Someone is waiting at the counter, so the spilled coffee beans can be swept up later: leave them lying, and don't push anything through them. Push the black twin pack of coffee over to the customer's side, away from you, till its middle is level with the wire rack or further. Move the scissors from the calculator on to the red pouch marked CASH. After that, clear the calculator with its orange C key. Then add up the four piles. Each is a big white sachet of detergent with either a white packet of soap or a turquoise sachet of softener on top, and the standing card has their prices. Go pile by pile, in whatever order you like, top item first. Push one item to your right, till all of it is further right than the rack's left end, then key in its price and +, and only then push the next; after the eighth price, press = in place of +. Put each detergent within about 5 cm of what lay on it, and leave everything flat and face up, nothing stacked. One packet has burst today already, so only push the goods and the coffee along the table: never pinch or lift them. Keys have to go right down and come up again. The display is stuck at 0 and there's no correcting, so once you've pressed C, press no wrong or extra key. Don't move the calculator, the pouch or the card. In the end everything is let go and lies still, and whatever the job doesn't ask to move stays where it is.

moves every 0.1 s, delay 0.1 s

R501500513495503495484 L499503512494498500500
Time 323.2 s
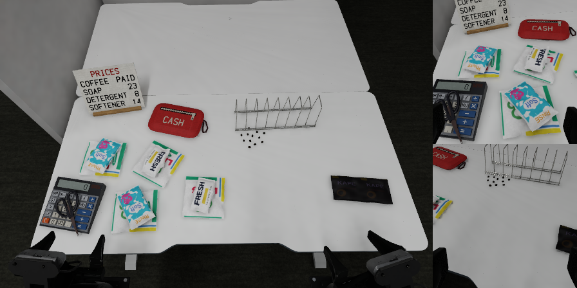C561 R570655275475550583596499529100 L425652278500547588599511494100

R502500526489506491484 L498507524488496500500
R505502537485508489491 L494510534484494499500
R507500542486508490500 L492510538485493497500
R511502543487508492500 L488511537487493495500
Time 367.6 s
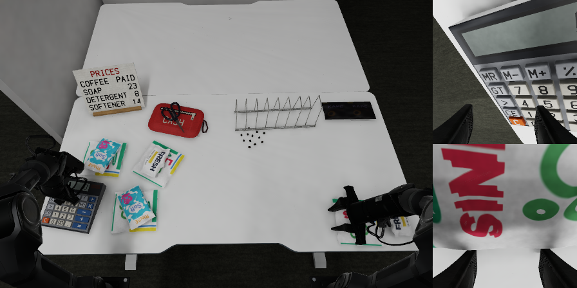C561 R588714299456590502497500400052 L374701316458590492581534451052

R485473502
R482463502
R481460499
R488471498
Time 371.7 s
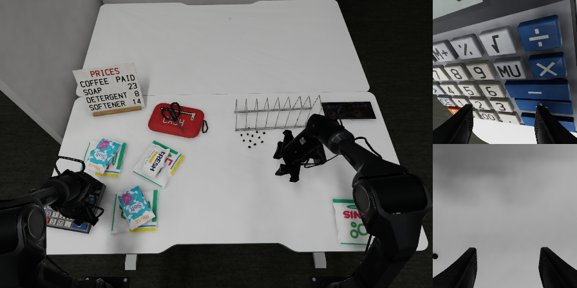C561 R548700339469595499499499400052 L388708303457590492581535453052

L500473500
L508480509498508498500
L516485519497515497500
L522488527496521497500
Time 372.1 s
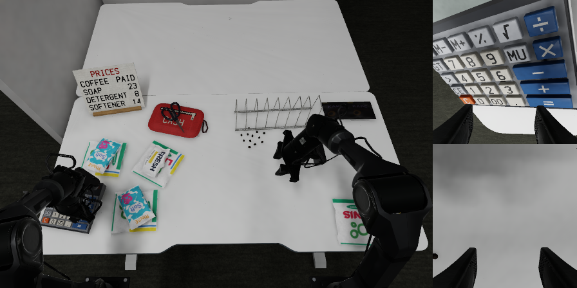C561 R548700339469595499499499400052 L389701304458590492580532449052

L525489530496524497500
L526491530495525497500
L526494529494525496500
L526496529493524496500
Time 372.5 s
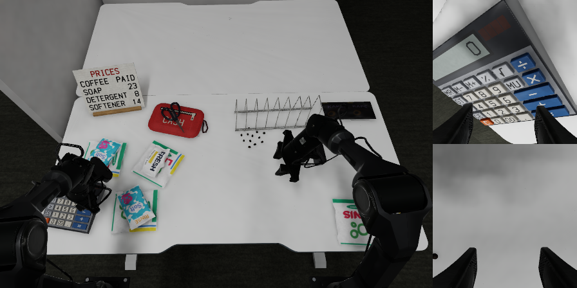C561 R548700339469595499499499400052 L396698314460592499565528429052

L526497529493524496500
L527497529494524497500
L527498528494525497500
L527499528494525496500
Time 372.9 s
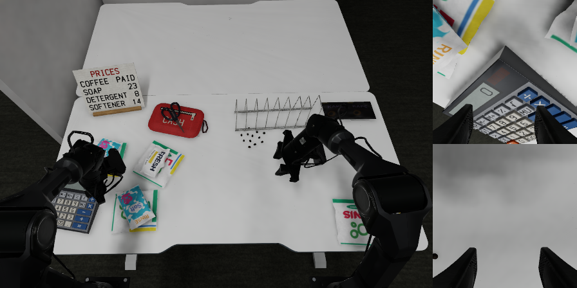C561 R548700339469595499499499400052 L405697324464593503545520413052

L527500528494525496500
L527501529494525496500
L527502529494525497500
L527503528494525497500
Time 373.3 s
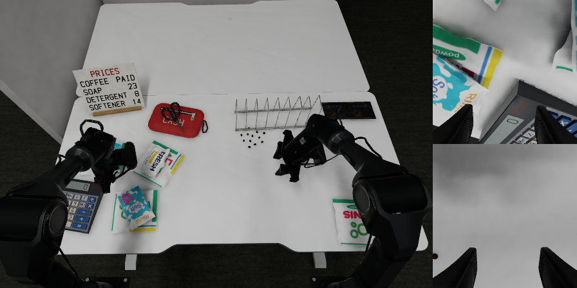C561 R548700339469595499499499400052 L413697334470595507521514403052

L527503528494525497500
L528504528494525496500
L528503528494525496500
L526503525494524496500
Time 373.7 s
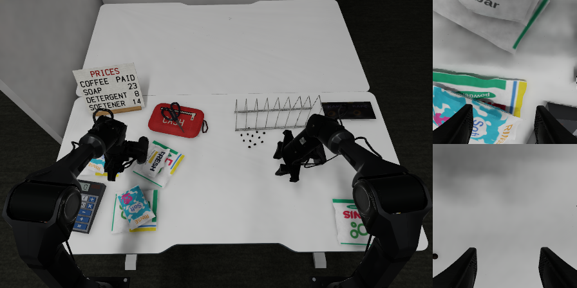C561 R548700339469595499499499400052 L421698344475597508495507400052

L523503522495521497500
L520503517495517498500
L514502510497511499500
L512501507497509499500
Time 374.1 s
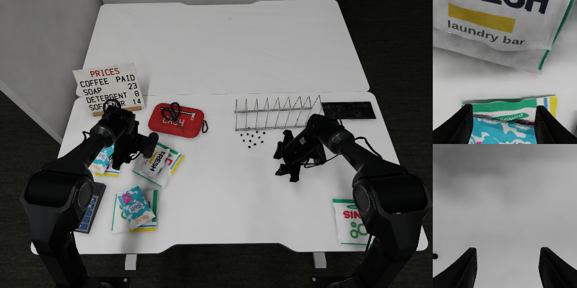C561 R548700339469595499499499400052 L428699351480598508474503403052

L510500507497509499500
L510500507497509499500
L510500506498508499500
L510501506498507499500
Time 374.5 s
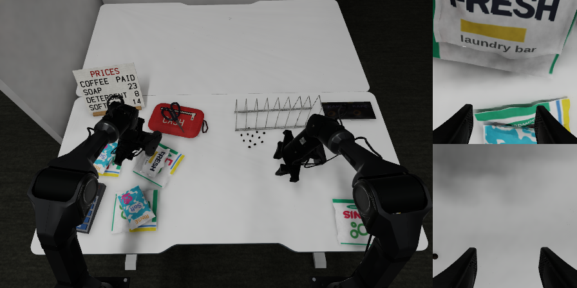C561 R548700339469595499499499400052 L430700354482598507467501406052

L510501506498507499500
L509501505498507499500
L508500503498506499500
L506500501499504499500
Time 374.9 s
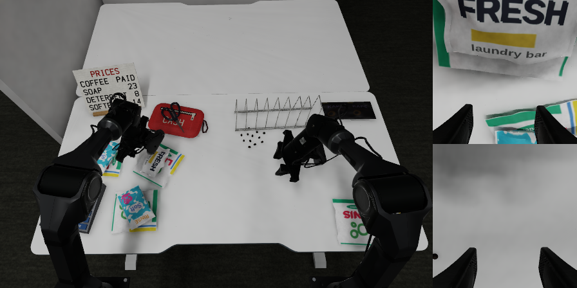C561 R548700339469595499499499400052 L432700356484598507461500408052

L505500500
L504500499
L504499499
L504499499
L504500499
L503500499
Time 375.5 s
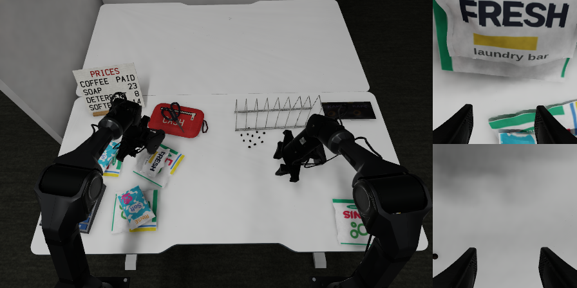C561 R548700339469595499499499400052 L433700356484599507459500409052

L502499500
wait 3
L501510499500502500500
L503521498500503500500
L503527498500503500500
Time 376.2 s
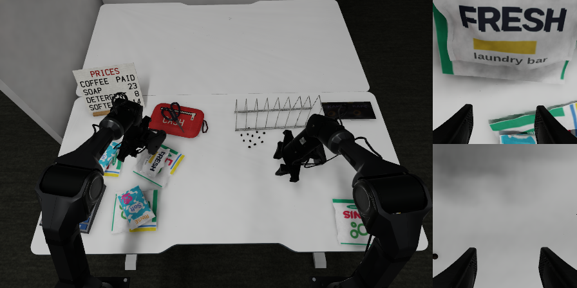C561 R548700339469595499499499400052 L434701356484599506458499409052

L502528500
L505520499
L509513497
L515508493501498501500
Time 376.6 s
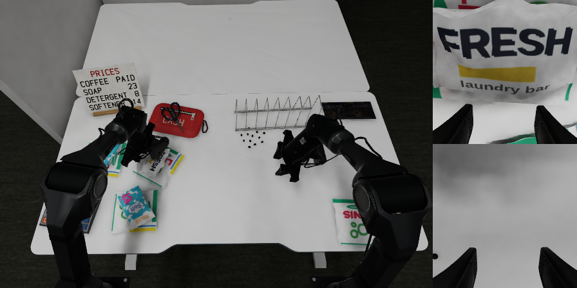C561 R548700339469595499499499400052 L436708354485599505456498410052

L518505491501496501500
L523503488501492501500
L526501486502489501500
L532500485502486501500
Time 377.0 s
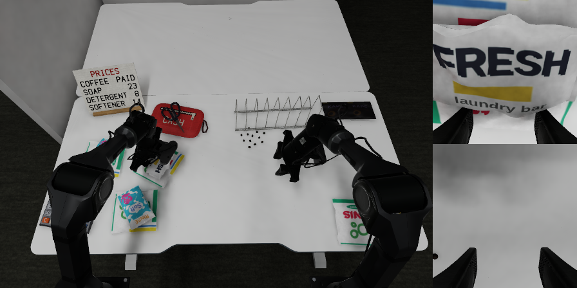C561 R548700339469595499499499400052 L443710351485599504460497408052

L536498486502485501500
L537497487502485500500
L536498487501486500500
L532499491501488499500
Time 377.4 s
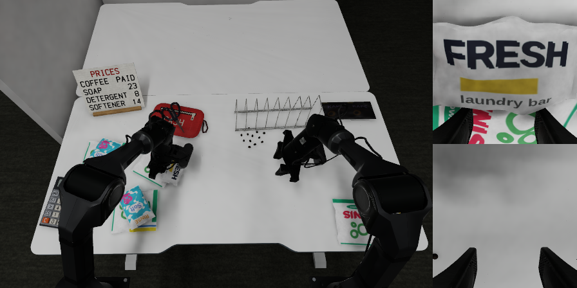C561 R548700339469595499499499400052 L455710346483599503474499403052

L528502493501489499500
L524505494500491499500
L522506495500492498500
L521508496499493498500
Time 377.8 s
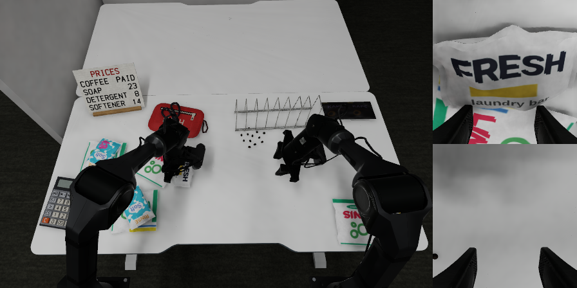C561 R548700339469595499499499400052 L464710343484599503484500401052

L521510496499493497500
L521512496499494497500
L522515495499495497500
L527515494499495496500
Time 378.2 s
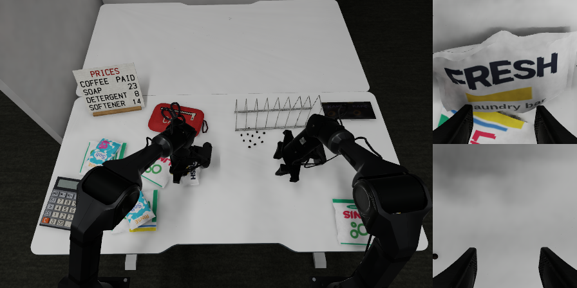C561 R548700339469595499499499400052 L470711343486599502489501401052

L533514493499494495500
L538514492498494493500
L542514492498495493500
L536514492497496493500
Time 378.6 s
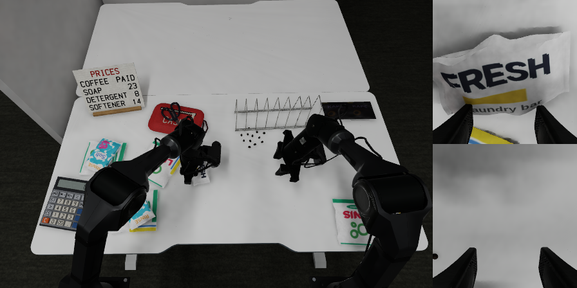C561 R548700339469595499499499400052 L479711342491600502494502400052

L530514493497496495500
L522513493497497496500
L517513494498497497500
L508512494498498498500
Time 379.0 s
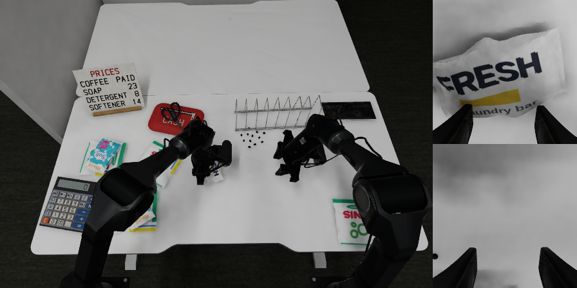C561 R548700339469595499499499400052 L488711342498600502497502400052

L501510494
L492499494
L485489494
R488499500 L481477495
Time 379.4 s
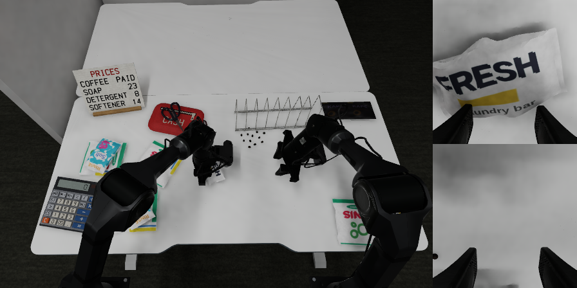C561 R548700339469595499499499400052 L489711341499600501498501400052

R476499500500500501500 L480466499
R464498500500500502500 L472469496501495501500
R458497501 L464477491501491503500
R455495503501500503500 L457486487501489504500
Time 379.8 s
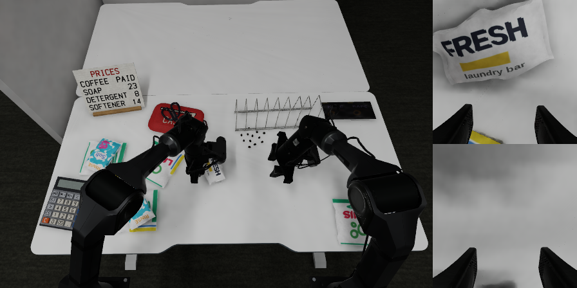C561 R542701338469595497500497400052 L483703339498600500500500400052

R455495503501501504500 L454490488502487505500
R454495503501501504500 L454491490504487505500
R454495503501501504500 L455491492505487505500
R454494503501501504500 L455492493506487505500
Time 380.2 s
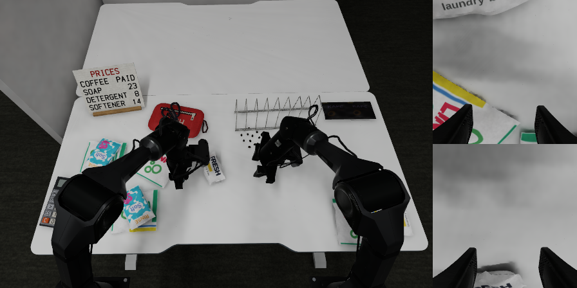C561 R529701338467595497500497400052 L469700333493600497512498401052

R454494502501501504500 L455493492506487505500
R454494502501501504500 L454494492505487505500
R454495502501501504500 L455495491505487505500
R453495501501501504500 L455495491505487505500
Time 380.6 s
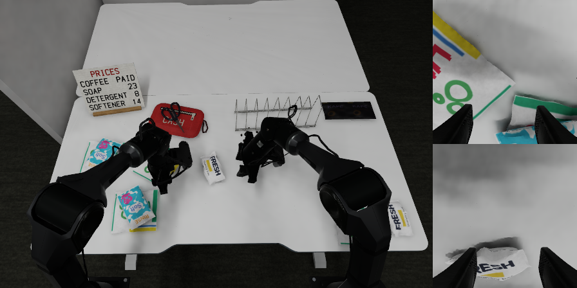C561 R516700338465594498500497400052 L455698329487599499526502403052

R453495501501501505500 L455496491505487505500
R453496501501501505500 L454497491505488505500
R454496501501501505500 L454498490505488506500
R454498501500501504500 L454498490505488506500
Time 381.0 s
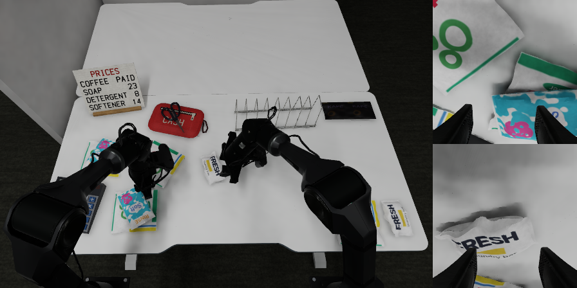C561 R502701339463593498500498400052 L441697325482598499538506408052

R454500500500501504500 L454498490505488506500
R456505499500500504500 L454498490505488505500
R458510498500500504500 L454499490505488505500
R470507499500500503500 L455499489505488505500
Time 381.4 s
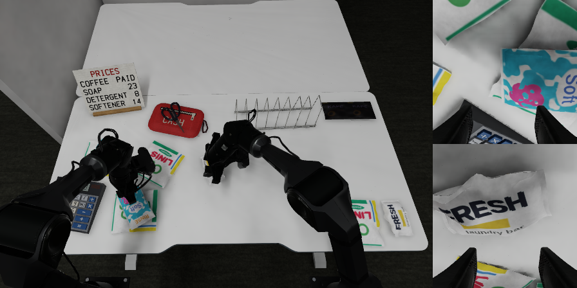C561 R489703339460592498500498400052 L427697321477597498550511414052

R482501500 L455499489505488506500
R490495501 L455499489505488506500
R492493502 L454499488505488506500
R493493502 L454500488504488506500
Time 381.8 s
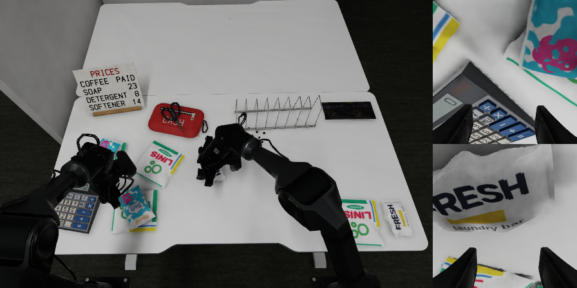C561 R485706338460592498500497400052 L413697317472596497561516422052

R493493502 L455501488504488506500
R495495501 L455502488504489506500
R496496500 L455502488505489506500
R497498500 L455503488505489506500
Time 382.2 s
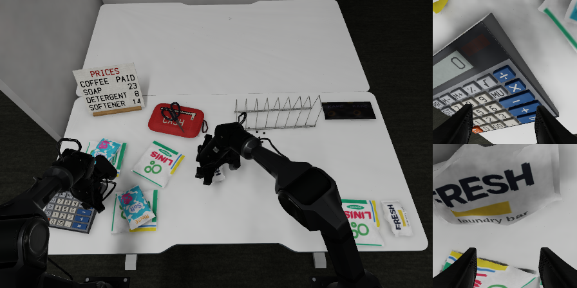C561 R484705339459591499499498400052 L399698313467594495570520431052

R498498499 L455504488505488506500
L458504488504489506500
L464505489503491505500
L470507490502493504500
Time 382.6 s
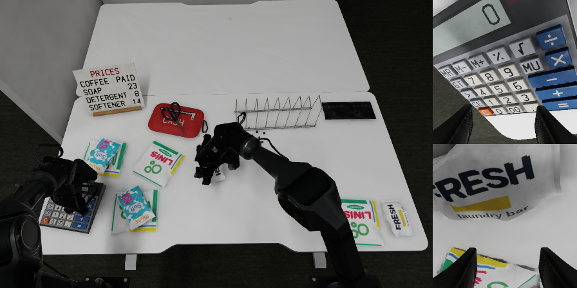C561 R483704339458591499499498400052 L385699309462592494577527442052

L481506494501496503500
L484506495501496502500
L485506495501497502500
L485506495501497502500
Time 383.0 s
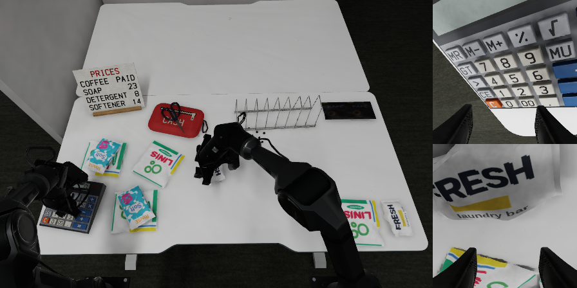C561 R483704339458591499499498400052 L379700307460591492579530447052

L486505496501497502500
L488505496501497502500
L489505497501498502500
L489504498502498502500
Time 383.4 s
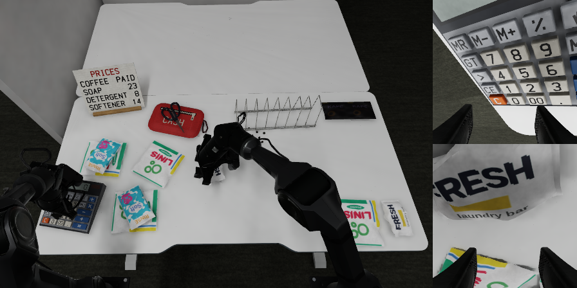C561 R483704339458591499499498400052 L376701306459591491581531450052

L489504497
L491504498
L494504498
L497503499
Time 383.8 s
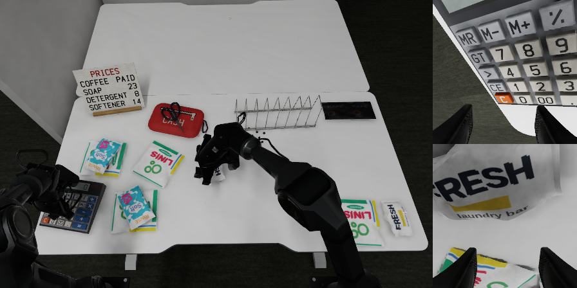C561 R483704339458591499499498400052 L373701305458591491581533452052

L498503499
L498503499
L498503499
L498502499
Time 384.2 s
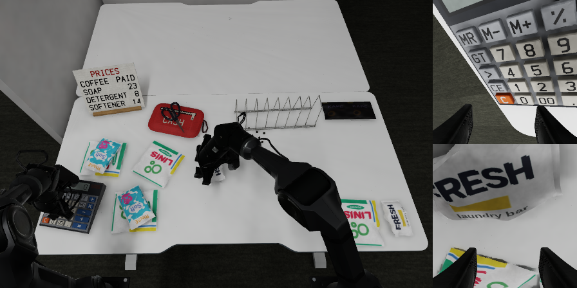C561 R483705339458591499499498400052 L373702305458590492581533451052

L499502499
hold
hold
hold
